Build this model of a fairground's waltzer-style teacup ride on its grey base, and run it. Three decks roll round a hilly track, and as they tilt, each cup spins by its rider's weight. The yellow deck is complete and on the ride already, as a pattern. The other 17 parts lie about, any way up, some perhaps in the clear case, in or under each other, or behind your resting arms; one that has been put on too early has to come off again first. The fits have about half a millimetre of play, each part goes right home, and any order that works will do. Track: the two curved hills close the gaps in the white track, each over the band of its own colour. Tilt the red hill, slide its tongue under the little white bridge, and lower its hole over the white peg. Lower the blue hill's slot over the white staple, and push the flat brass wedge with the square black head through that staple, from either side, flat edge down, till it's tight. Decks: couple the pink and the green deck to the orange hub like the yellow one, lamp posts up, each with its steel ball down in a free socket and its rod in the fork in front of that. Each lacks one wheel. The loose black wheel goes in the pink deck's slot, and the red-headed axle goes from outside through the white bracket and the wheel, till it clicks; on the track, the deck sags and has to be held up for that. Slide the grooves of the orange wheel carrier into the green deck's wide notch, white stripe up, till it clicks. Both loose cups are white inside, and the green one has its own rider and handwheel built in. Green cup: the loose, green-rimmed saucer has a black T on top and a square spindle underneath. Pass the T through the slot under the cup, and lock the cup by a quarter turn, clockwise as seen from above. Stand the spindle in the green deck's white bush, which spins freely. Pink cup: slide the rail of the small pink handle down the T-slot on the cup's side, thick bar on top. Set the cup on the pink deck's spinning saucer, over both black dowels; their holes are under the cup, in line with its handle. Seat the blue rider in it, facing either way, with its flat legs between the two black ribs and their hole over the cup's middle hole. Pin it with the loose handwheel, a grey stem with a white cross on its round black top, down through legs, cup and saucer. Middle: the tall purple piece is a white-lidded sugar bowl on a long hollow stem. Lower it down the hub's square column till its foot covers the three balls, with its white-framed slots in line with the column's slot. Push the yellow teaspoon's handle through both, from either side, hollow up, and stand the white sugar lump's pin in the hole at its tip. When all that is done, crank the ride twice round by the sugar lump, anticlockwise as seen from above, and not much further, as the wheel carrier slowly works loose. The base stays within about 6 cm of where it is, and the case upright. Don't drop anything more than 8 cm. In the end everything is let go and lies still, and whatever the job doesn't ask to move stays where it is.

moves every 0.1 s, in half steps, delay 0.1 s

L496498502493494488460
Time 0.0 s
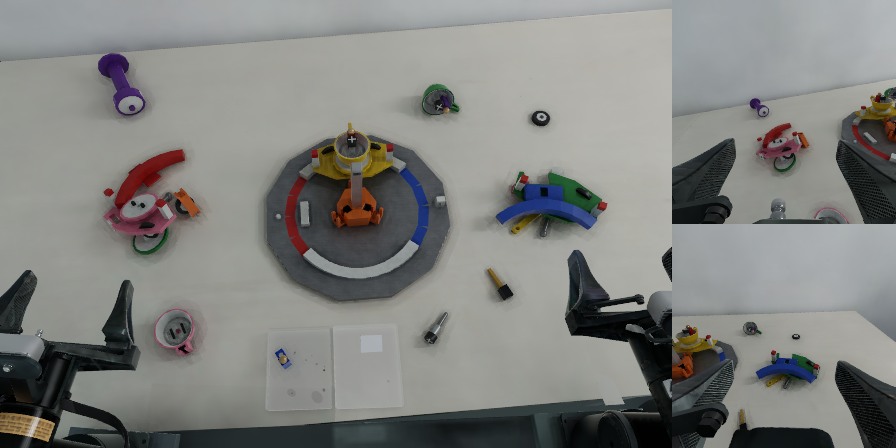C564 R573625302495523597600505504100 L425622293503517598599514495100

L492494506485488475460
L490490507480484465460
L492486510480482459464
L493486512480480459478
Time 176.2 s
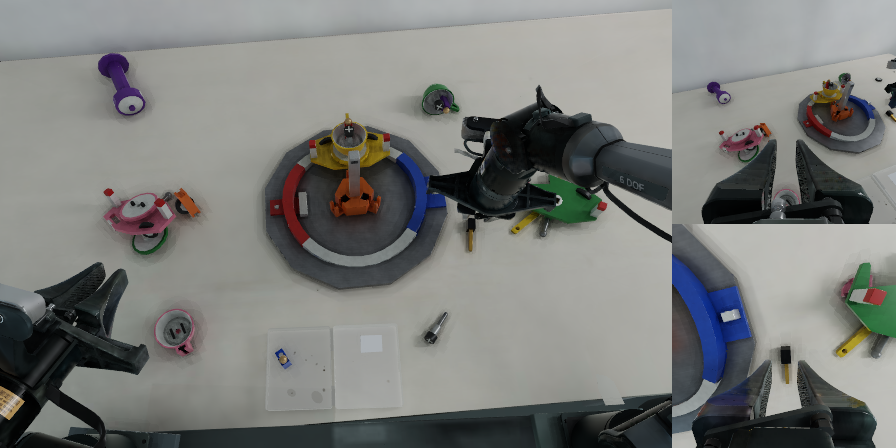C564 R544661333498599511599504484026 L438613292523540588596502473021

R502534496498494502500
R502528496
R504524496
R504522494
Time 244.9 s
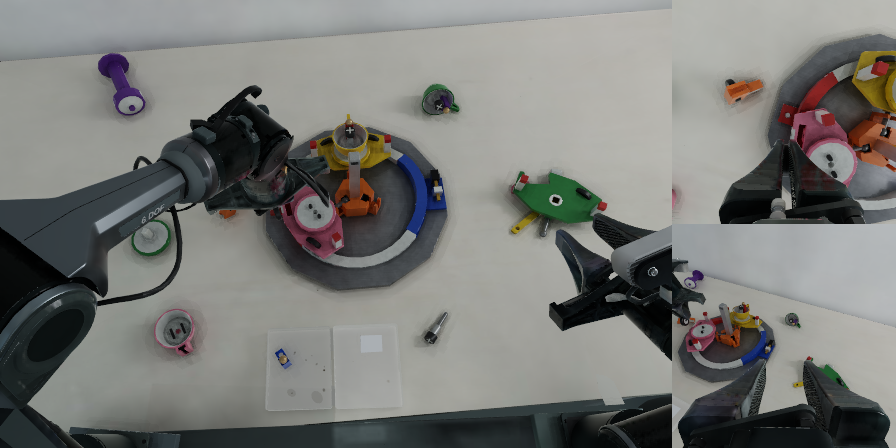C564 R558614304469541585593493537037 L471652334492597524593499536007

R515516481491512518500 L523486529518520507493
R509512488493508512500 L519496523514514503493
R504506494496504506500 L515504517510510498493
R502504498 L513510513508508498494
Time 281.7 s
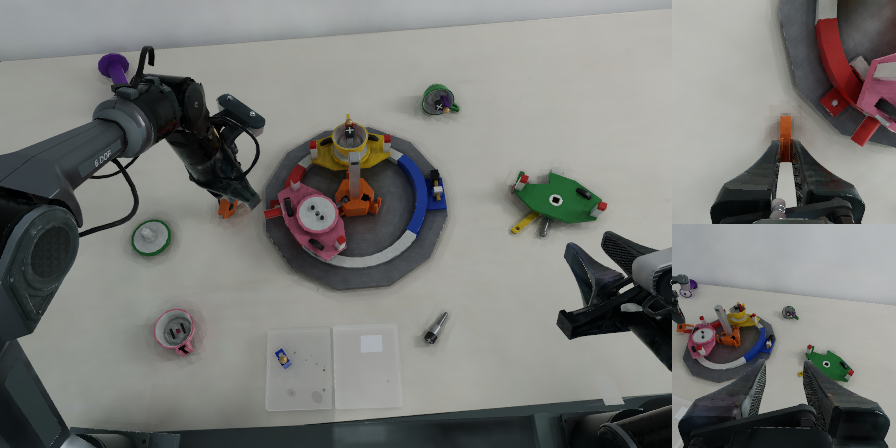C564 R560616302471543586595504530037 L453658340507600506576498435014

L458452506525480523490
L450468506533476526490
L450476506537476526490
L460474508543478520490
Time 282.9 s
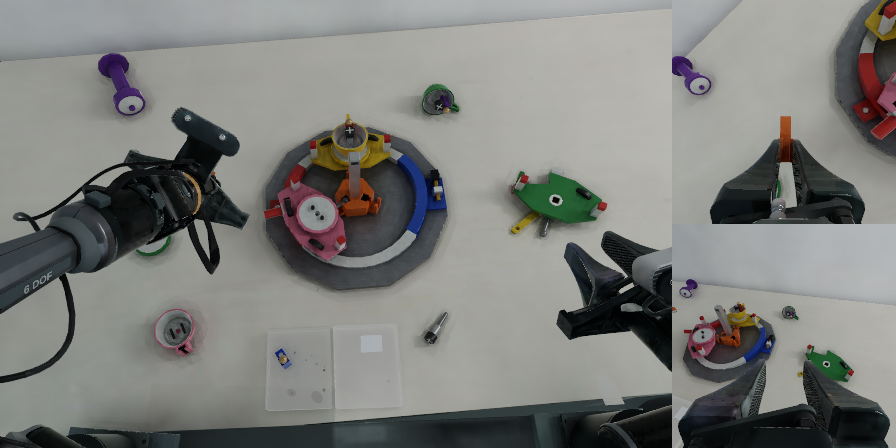C564 R560616302471543586595504530037 L447646336492580560585536462014

L546496456509516476490
L547502446503518476490
L547506436501520474490
L546512428497520474490
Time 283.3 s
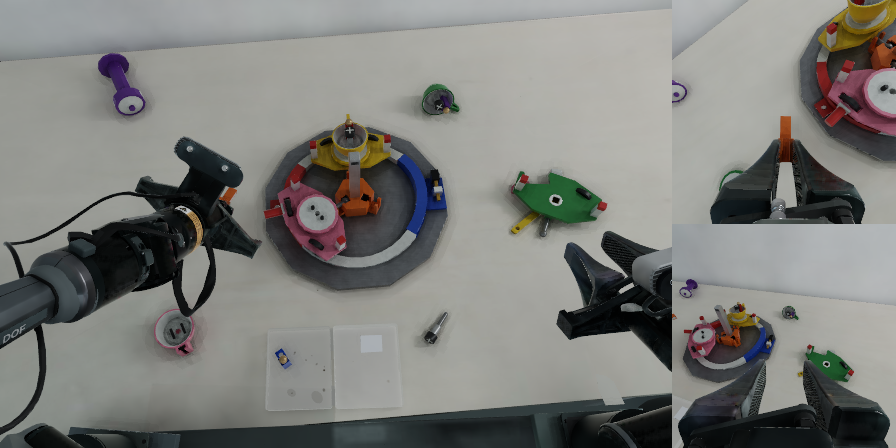C564 R560616302471543586595504530037 L454646327509577563586526456014

L542516426493518476490
L540518422489518477490
L529510443493512484490
L521510447491512488490
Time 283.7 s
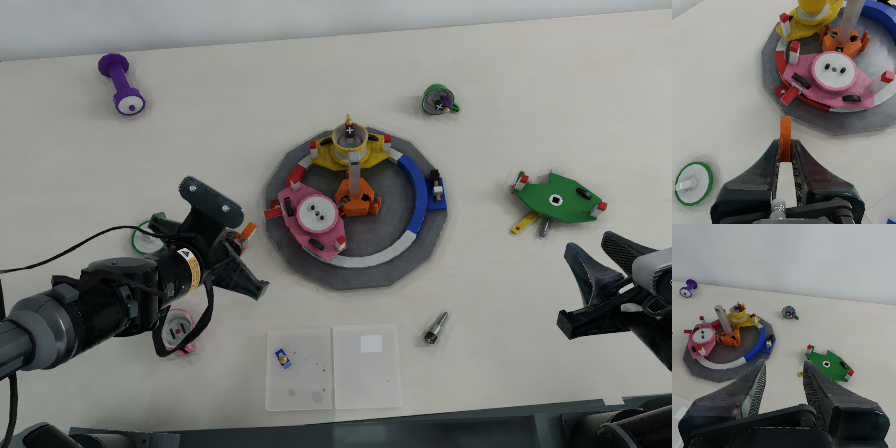C564 R560616302471543586595504530037 L461650315524578558584513447014

L516510451491510490490
L515512449491510490490
L512510455490508492490
L510506466492508494490
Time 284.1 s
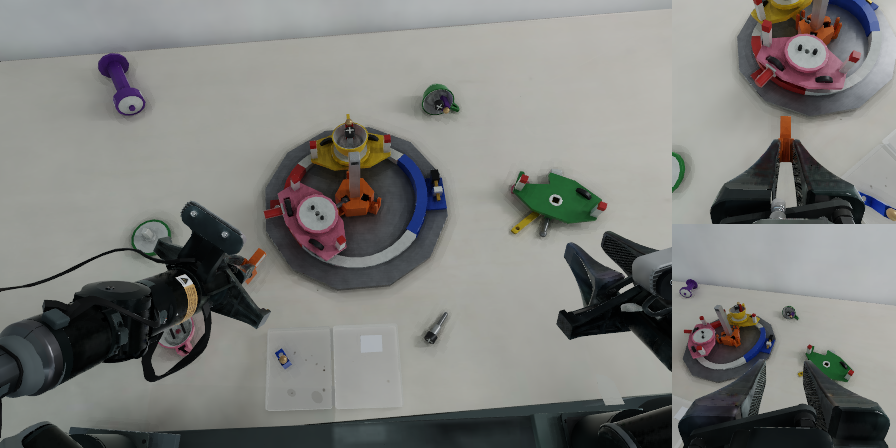C564 R560616302471543586595504530037 L463652307532579552582505443014

L509506474494506496490
L507506478494506496490
L505506480496504496490
L505508486
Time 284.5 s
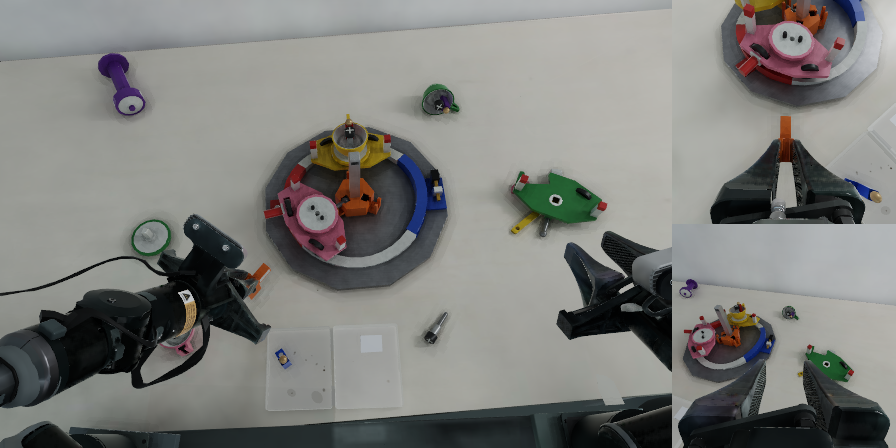C564 R560616302471543586595504530037 L464654303535581548580501440014

L504510490
L502512496
L500516498
L500514500
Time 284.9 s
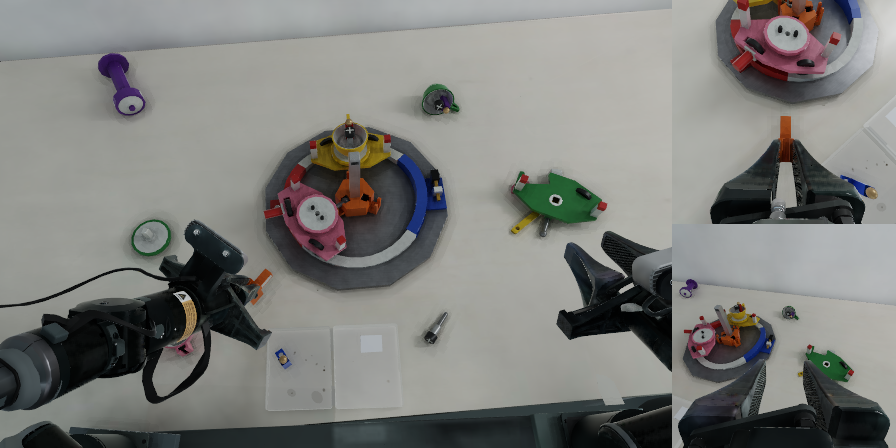C564 R560616302471543586595504530037 L465655301536580547580500440014

L500508500
hold
hold
L502502498
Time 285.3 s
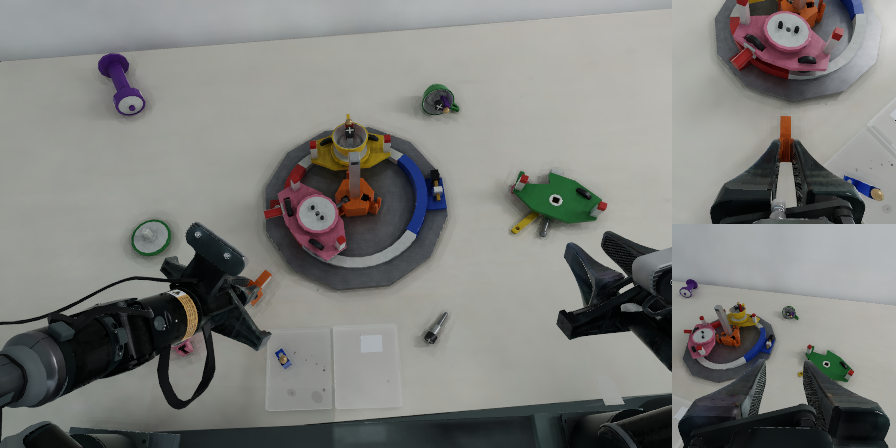C564 R560616302471543586595504530037 L464656302536580548580500440014

L502502498
hold
hold
hold
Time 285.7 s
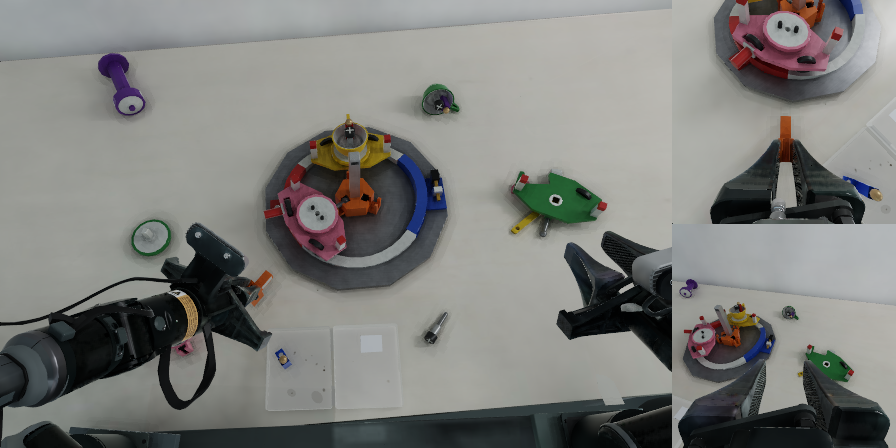C564 R560616302471543586595504530037 L465656301536580547580500440014

hold
L498506500
L498512502500500498490
L498510502
L498510502
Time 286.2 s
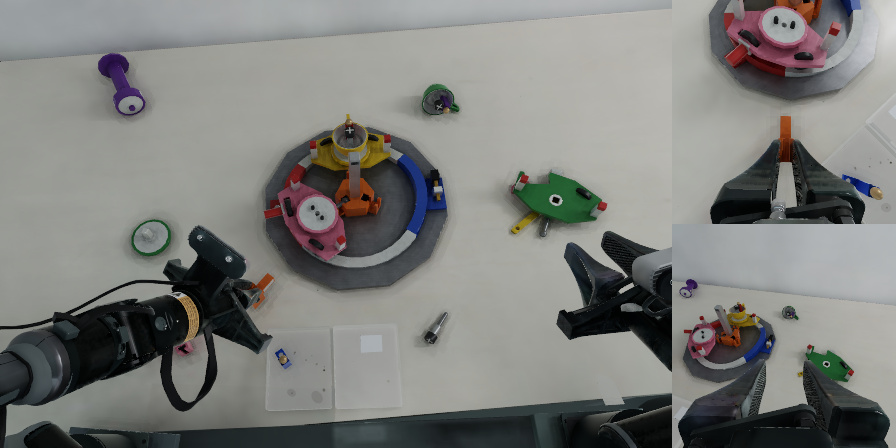C564 R560616302471543586595504530037 L465658301537580546579499438014

L498512504500498496490
L498510504
L498508504
L498506504
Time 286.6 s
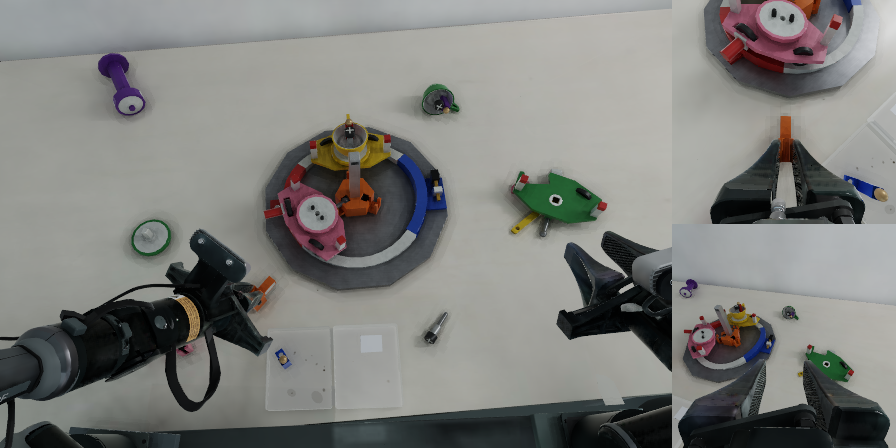C564 R560616302471543586595504530037 L465660301538580546579498438014

L496504504
L496502504
L496502502
L496502502
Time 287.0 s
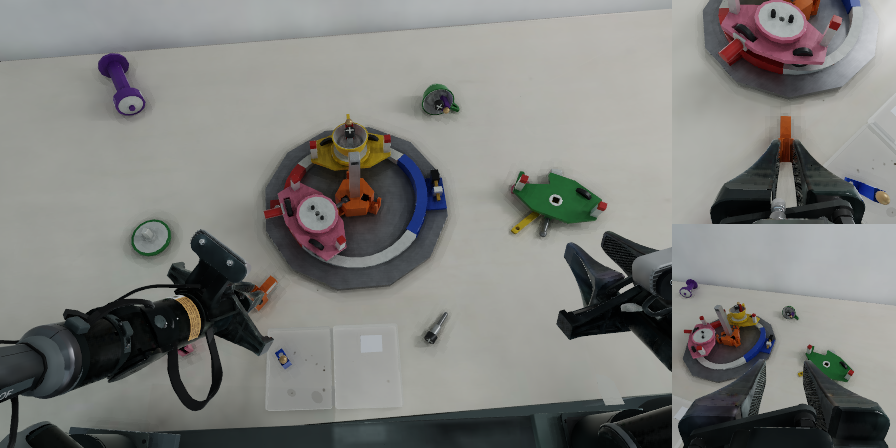C564 R560616302471543586595504530037 L465660301539579546578498438014

L494502502
L496502500
L496502500
hold
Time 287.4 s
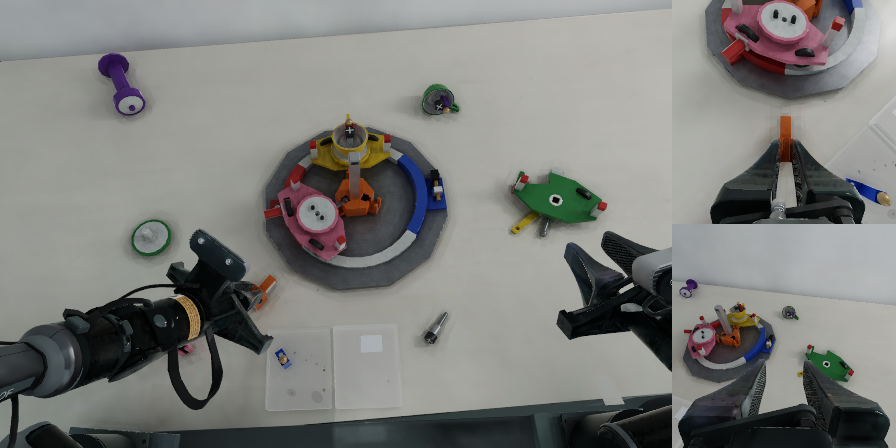C564 R560616302471543586595504530037 L465660301539579547579498439014

hold
R500500500500500500488 L498502500500498500514
R500500500500500500488 L498502498500500500510
R500500500500500500493 L498502498500500500506
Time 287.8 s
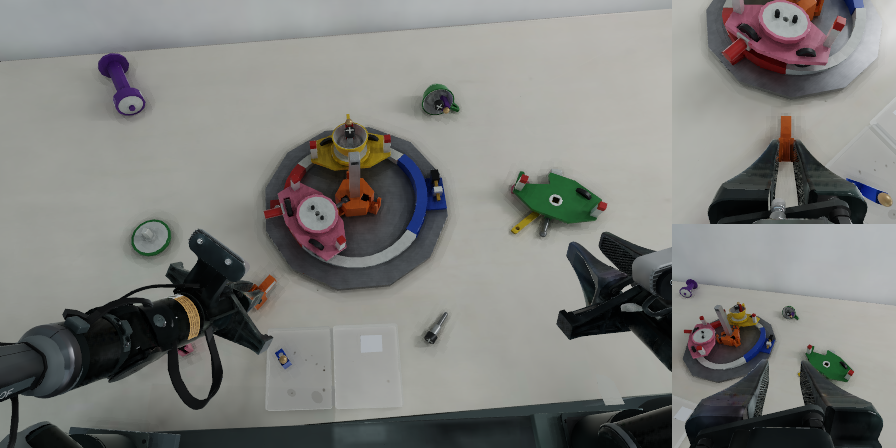C564 R560616302471543586595504530029 L465660301538580547579498439020

hold
L504496504
L504496502
L504496502
R504500508490508509500 L500488496
R507500514479516517500 L497478490500502500500
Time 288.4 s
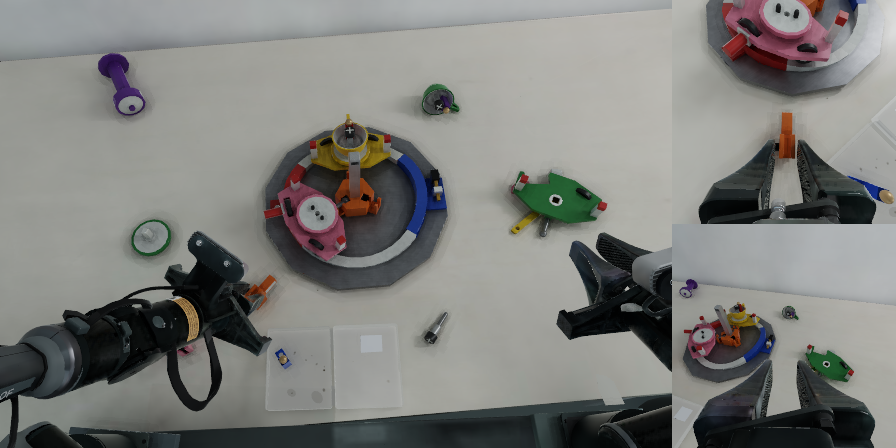C564 R560616302471543586595504530025 L464661301538580547580497439024

R511502521473522525500 L493474486
R513502523471526527500 L487474483
R511502523471528529500 L480472491502496502500
R511504523471528529500 L476468497504494502500
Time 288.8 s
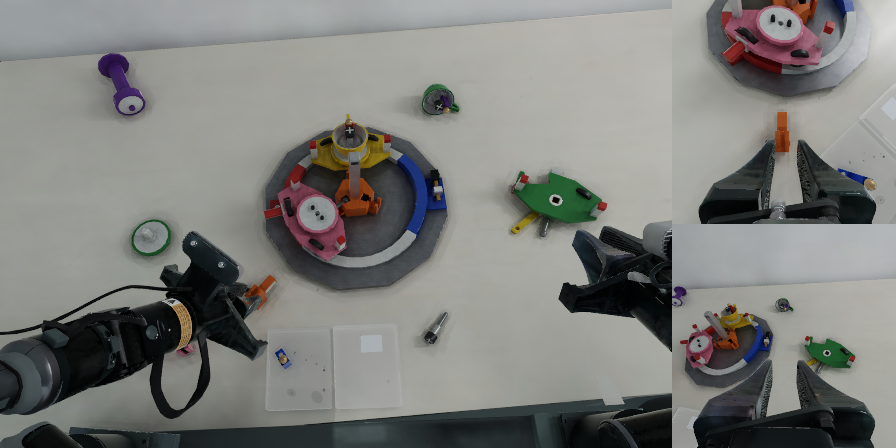C564 R562617305476551583597518517025 L464657299540579546578497438024

R511504523473528527500 L467454514514488501500
R513506523475526523500 L460440530524482501500
R511504519479522517500 L460444534526482501500
R513506517481522515500 L456440536526478501500
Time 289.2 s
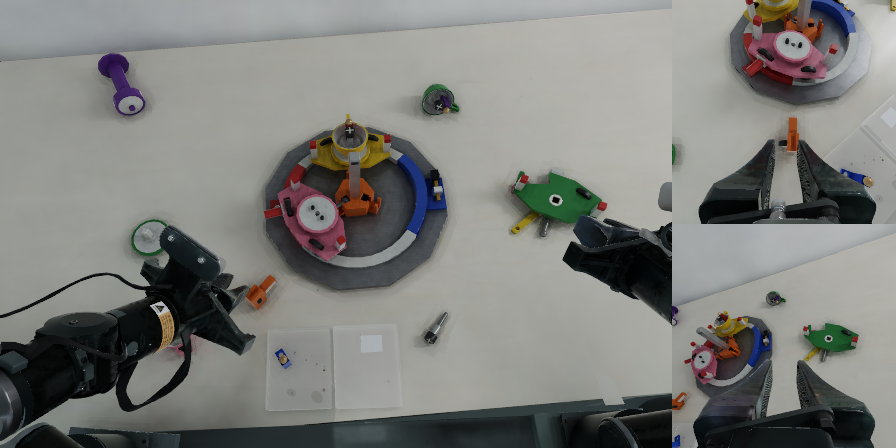C564 R564617308479559578594534499025 L460649301538575554581501442024

R513506519479522517500 L450434536528476501500
R513506517481520515500 L454436532526476501500
R513506519481520513500 L447432525524474499500
R511508519481522517500 L443426519524472497500
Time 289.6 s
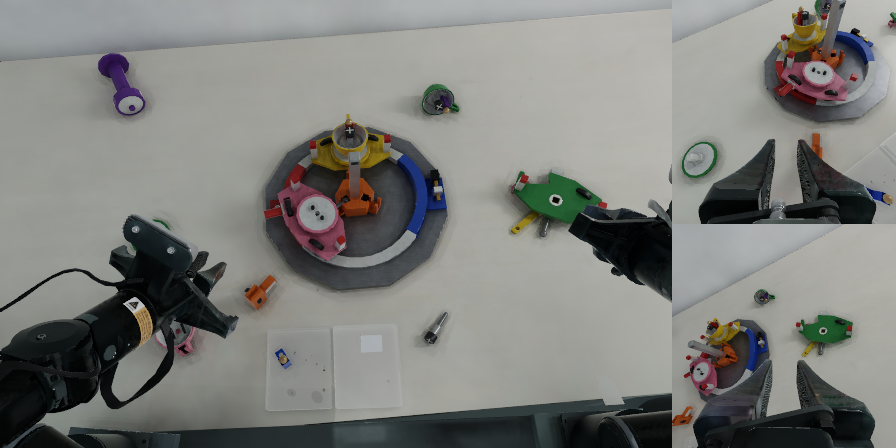C564 R566618311483565574591540485025 L454640305532566568587508451024

R511508517481522517500 L443428515524474497500
R513508517483522515500 L440430501520474497500
R511508517483522515500 L440428491518476495500
R511510519483524515500 L439428485518476493500
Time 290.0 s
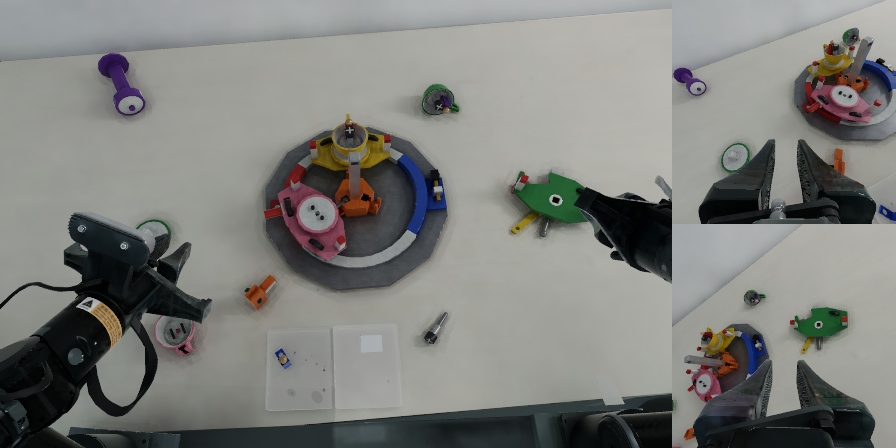C564 R568620313486571569584545471025 L445630307522556580593512466024

R515512519481526517500 L448434465514480491500
R517514521479528517500 L456438450513484487500
R515510517481524513500 L468452452509490486500
R515512517481524515500 L491458445509502484500
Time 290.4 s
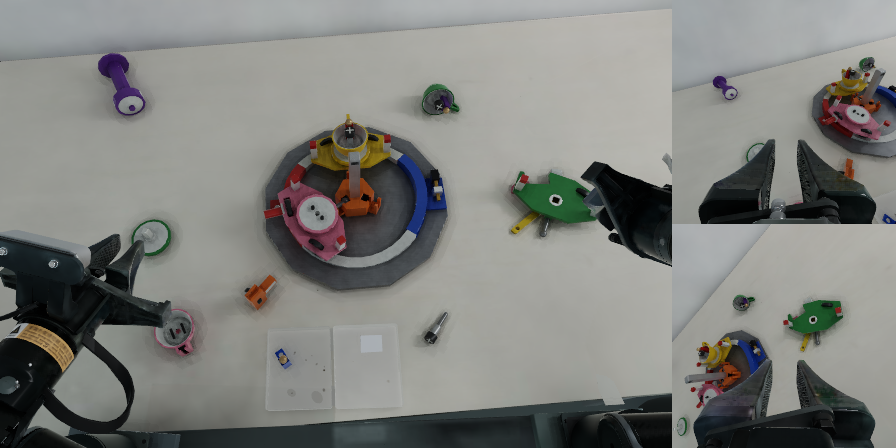C564 R569621316489576564574549455025 L437619302515547587597509478024

R519514519481528515500 L509460434509510484500
R515512517483522511500 L513466443509512486500
R515516517483526515500 L510480464504508492500
R521518519479530515500 L507488484
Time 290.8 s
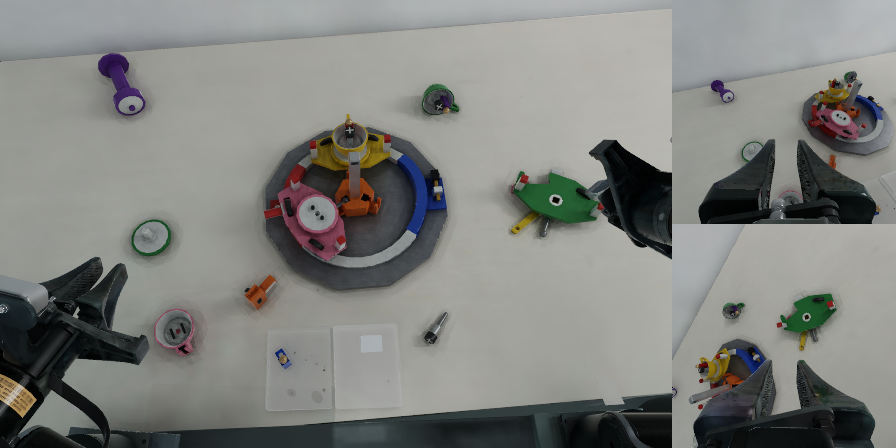C564 R571623319491580559563550441025 L437614293522541588597503475024

R523522521477536517500 L502490494
R523524523477538519500 L502488496
R525528521475538519500 L502488496
R527526521477538517500 L502488498
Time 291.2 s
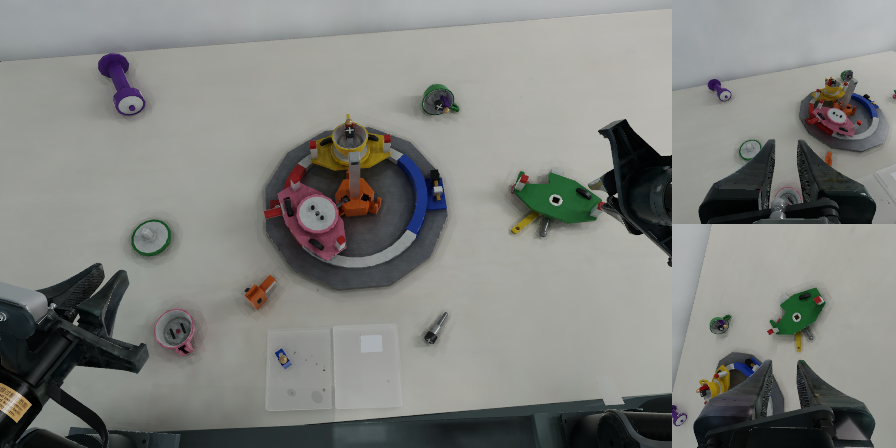C564 R575627323493586550546547425025 L438614292523541588596502474024

R527528519477538517500 L502490498
R527530519477538517500 L500494498
R527532517477540517500
R527532517477540517500
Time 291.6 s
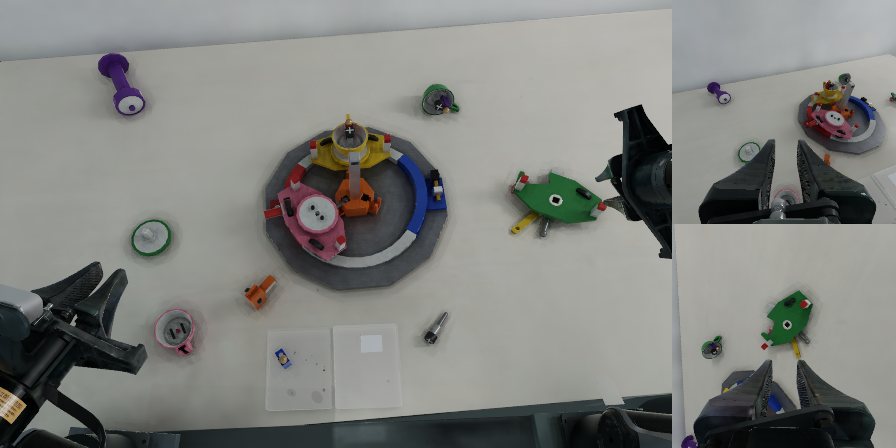C564 R579632327495591541525541412025 L438613292524540589596502473024

R525534515475540517500
R525534513475540517500
R527536511477540517500
R527536511477542517500
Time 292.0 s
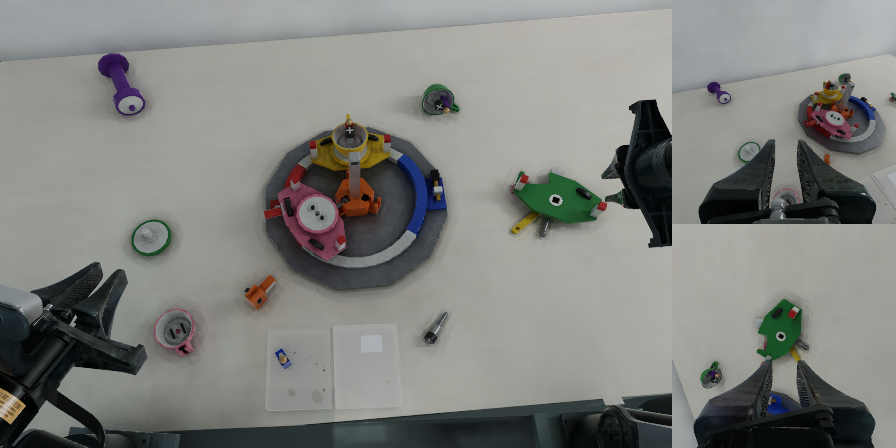C564 R583637330495595531501531405025 L438613292524540588596502473024

R525538511477542515500
R524540509477542515500
R524540507477542515500
R524536505477538513500
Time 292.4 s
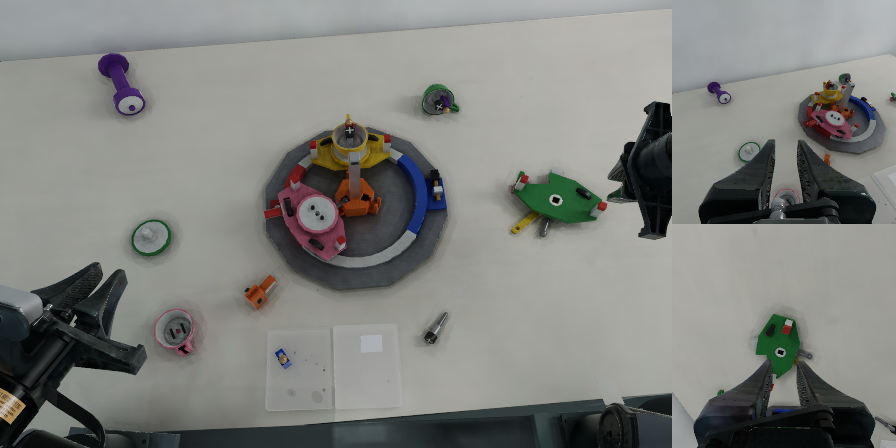C564 R588643332495597522478520405025 L438613292524540588596502473024

R518528501481530511500
R510526498488520509500
R504524498492514506500
R502522500494510506500
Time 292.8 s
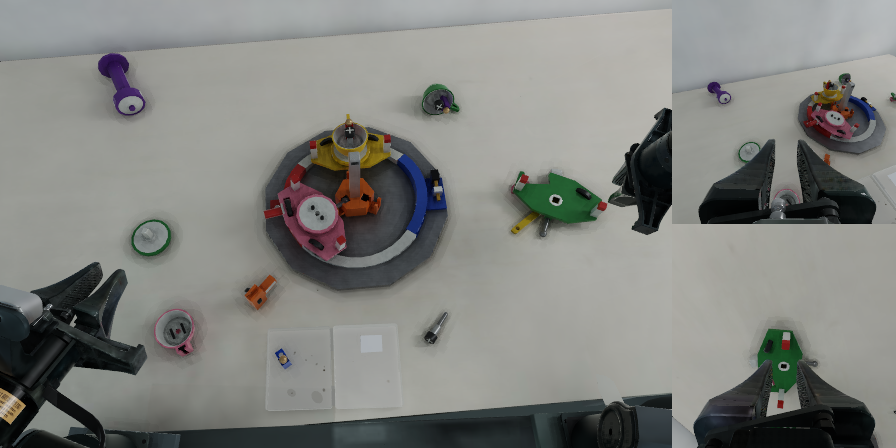C564 R591647333493599515464511408025 L438613292524540588596502474024

R502522500494510504500
R502522502494508504500
R504522504496508504500
R504520504496508504500
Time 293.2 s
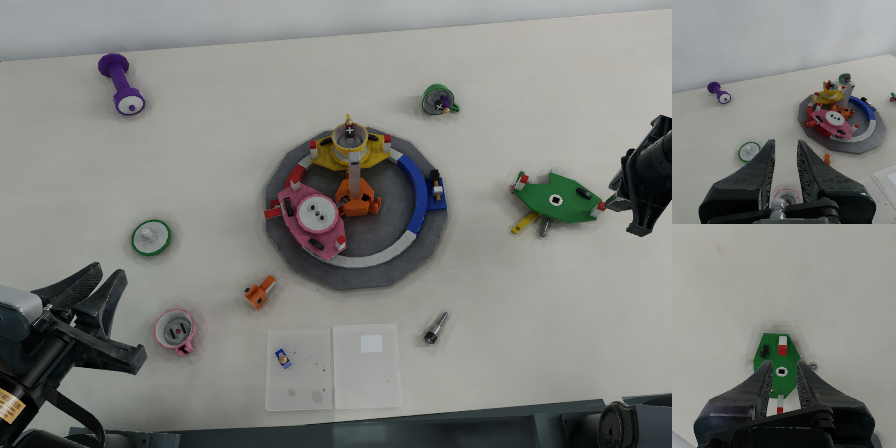C564 R591651333492599512461508408025 L438613292524540588596502474024

R504514502498506502500
R502508502
R502504502
R502506500
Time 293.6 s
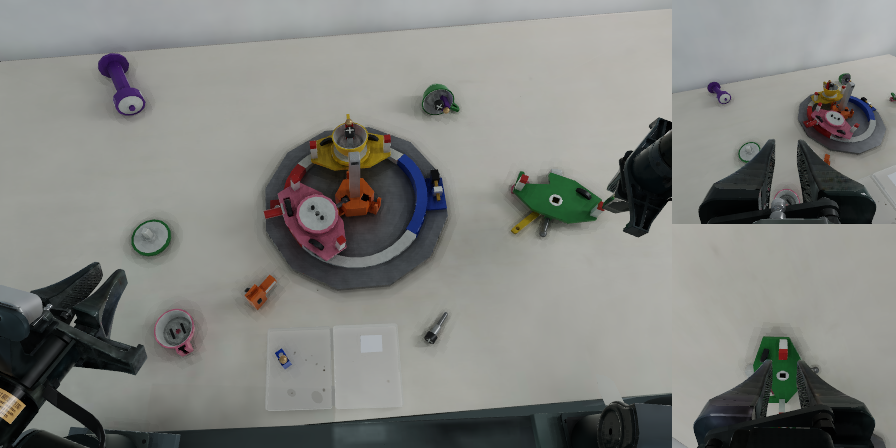C564 R591652333492599511459507409025 L438613292524540588596502474024

R502506500
R502504500
hold
hold
hold
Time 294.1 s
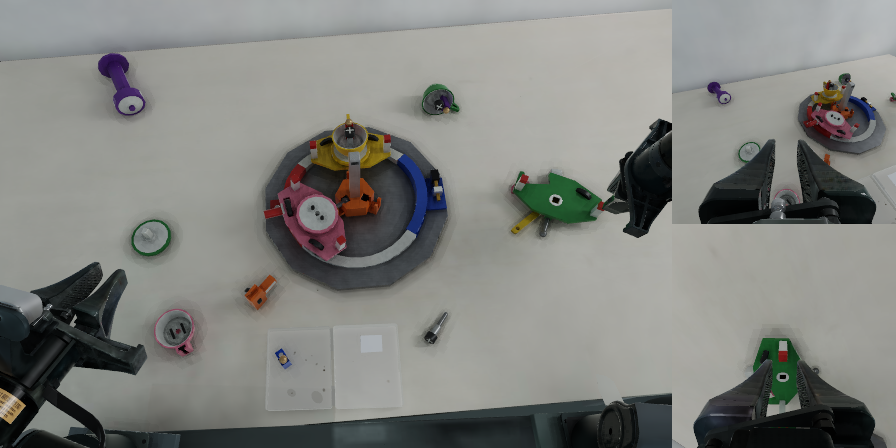C564 R591653333492599511458506409025 L438613292524540588596502474024

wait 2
R500510502
R500518504502500500500
R500526506
R498532504
R494536500
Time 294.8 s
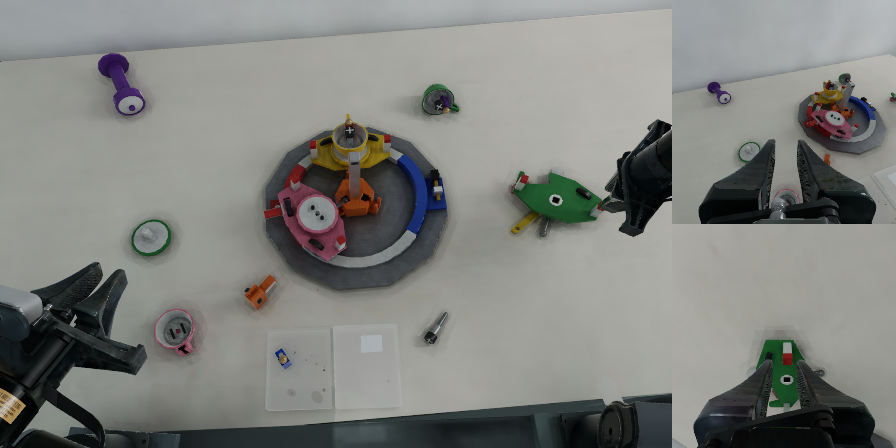C564 R591655334492599512457508410025 L438613292524540588596502474024

R494534498
R492526498
R492522498
R494522496
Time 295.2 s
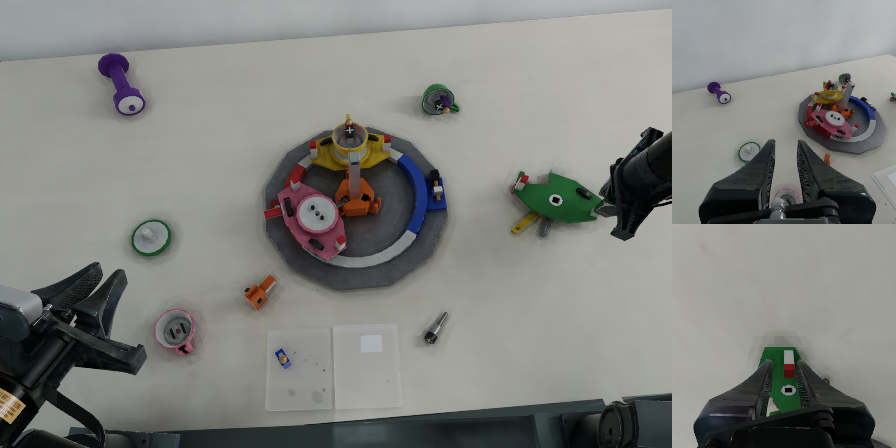C564 R591659335492599512456508411025 L438613292524540588596502474024

R492522496
R492520496
R492518496
R492518496
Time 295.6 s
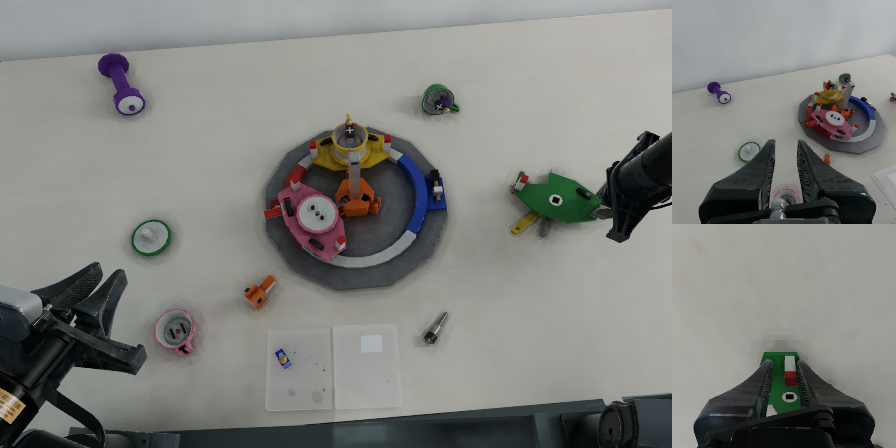C564 R591662335492599512455508411025 L438613292524540588596502474024

R492514494
R492510494
R492506494
R492506494
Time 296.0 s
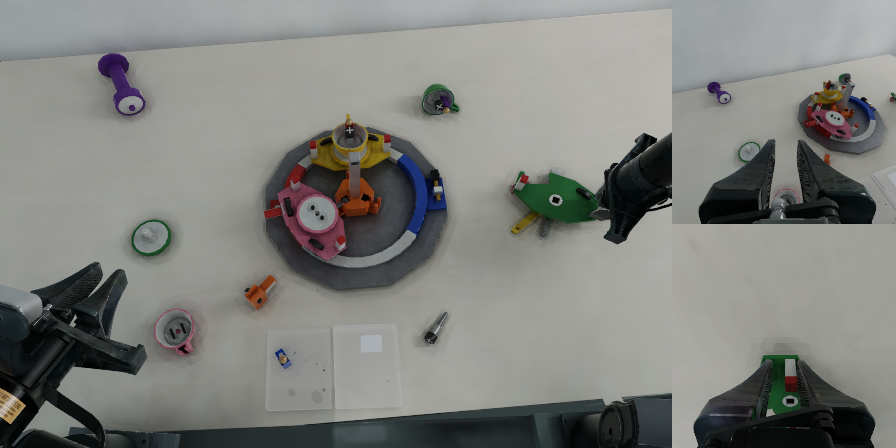C564 R591663336492599512455508411025 L438613292524540588596502474024

R492506494
R492506494
R492504494
R496502496
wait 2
